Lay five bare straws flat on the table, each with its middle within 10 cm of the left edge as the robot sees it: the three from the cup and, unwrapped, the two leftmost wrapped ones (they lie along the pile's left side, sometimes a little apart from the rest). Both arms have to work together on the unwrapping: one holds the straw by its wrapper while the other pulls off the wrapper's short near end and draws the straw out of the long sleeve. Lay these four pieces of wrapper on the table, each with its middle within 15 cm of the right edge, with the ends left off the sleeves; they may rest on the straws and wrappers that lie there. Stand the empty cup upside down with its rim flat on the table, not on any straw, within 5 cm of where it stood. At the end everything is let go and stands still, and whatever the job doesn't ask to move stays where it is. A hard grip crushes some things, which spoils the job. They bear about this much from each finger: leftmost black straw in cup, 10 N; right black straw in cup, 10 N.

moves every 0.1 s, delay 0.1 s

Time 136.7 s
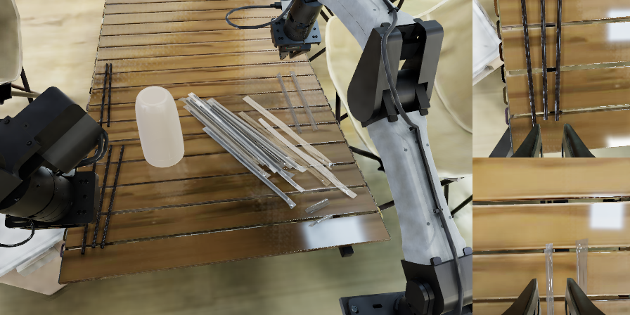C553 R535623418494593535599500516021 L446615309498593536600499509017

R526456469 L462475484497505502500
R525465467 L472484485497507501500
R523469472503499501500 L482487489498508500500
R518474480505499502500 L495490495499508499500
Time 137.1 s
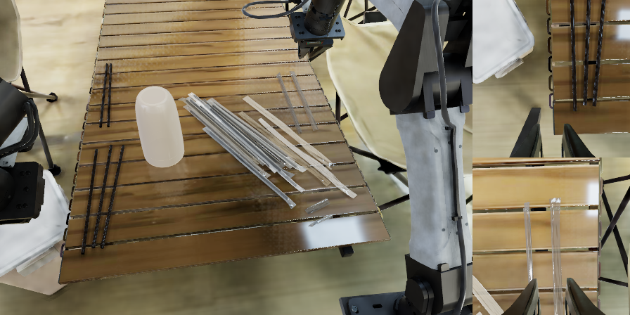C553 R544615407496595530599500515021 L433608305495594533599501512017

R514476487506500502500 L502491500501508498500
R507480494506500502500 L506491502502506498500
R503482498505499502500 L505490504503504498500
R501484499505499501500 L505490504503503498500
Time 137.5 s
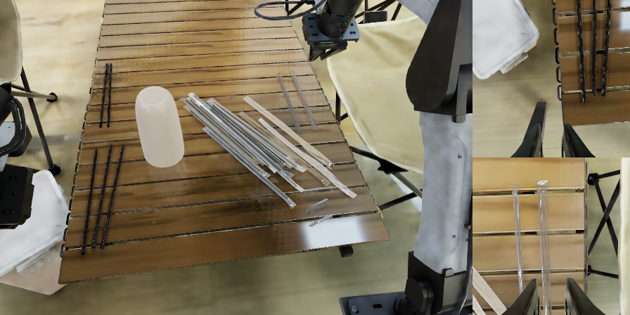C553 R548612403495595531599500515021 L431608303495595530600503508017

R501484498504500501500 L505490505504503497500
R502485497503500501500 L506490505504503497500
R502484497503500501500 L506490506504503497500
R502483497503500501500 L505490506504503497500
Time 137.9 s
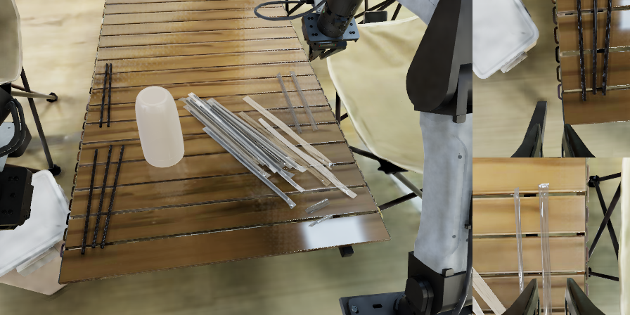C553 R548613404495595531599500516021 L431608303495595530600503508017

R502483497503500501500 L505491506504503497500
R502483497503500501500 L505491506504503497500
R502483497503500501500 L506491506504503497500
R502483497503500501500 L506491506504503498500
R502484497503500501500 L505491506504503498500
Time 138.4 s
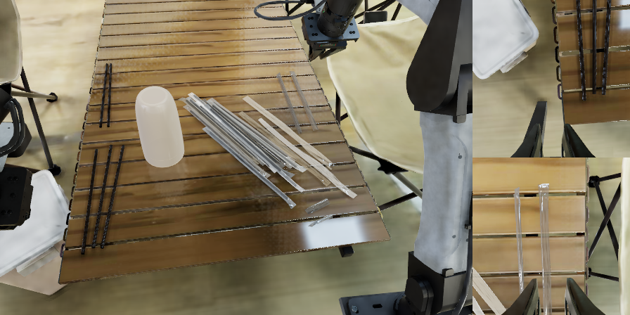C553 R548612404495595532599500516021 L431608303495595530600503507017

R502487497 L505491506504502498500
R501495497 L505491506504502497500
R500502497 L505491506504502498500
R500505497 L505491506504502498500
